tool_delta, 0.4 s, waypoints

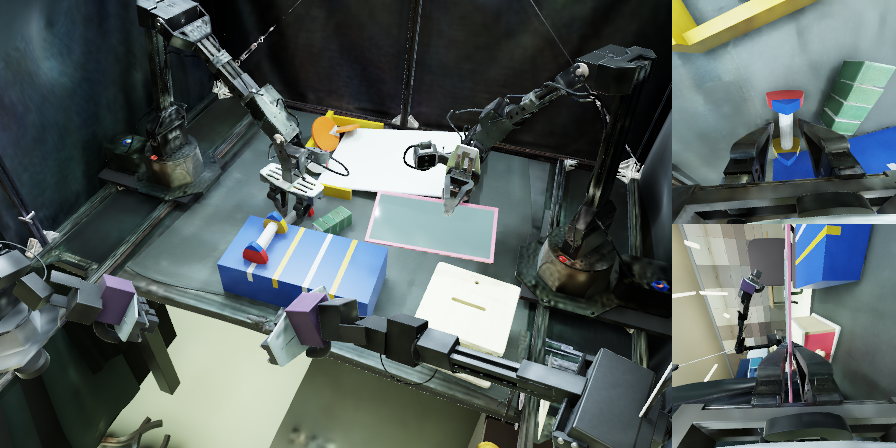R 208 638 713, -47 19 -86, 7 98 18, 3. L -104 779 853, 2 100 0, 81 -2 -58, 36. Camera 800, 0 68 73, 100 0 0

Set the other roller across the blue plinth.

R500500500500500500497 L498500500500500500501
